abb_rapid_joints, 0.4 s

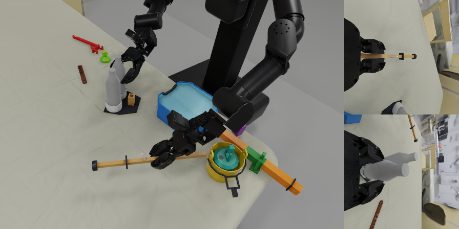R joints -9 -27 37 -105 -43 27 -37, 509 -102 113, 83 12 -54, 14 -99 -1, 61. L joints -68 45 -96 -50 72 11 -22, 639 338 107, 60 -35 -72, -52 -86 -1, 14. Camera 989 687 865, -52 -46 -72, -75 65 13
T_ROB_R: MoveAbsJ [-8.7,-27.3,37.5,-105.4,-43.5,27.2,-37.1], vmax, fine, tool0;
T_ROB_R: g_MoveTo 60.6;
T_ROB_L: MoveAbsJ [-67.8,45.0,-95.5,-50.1,72.3,10.7,-21.8], vmax, fine, tool0;
T_ROB_L: g_MoveTo 14.0;

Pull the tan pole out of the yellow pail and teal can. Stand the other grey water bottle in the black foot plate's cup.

T_ROB_R: MoveAbsJ [-8.7,-26.6,38.0,-103.1,-42.2,24.9,-35.9], vmax, fine, tool0;
T_ROB_R: g_MoveTo 20.4;
T_ROB_L: g_MoveTo 0.0;
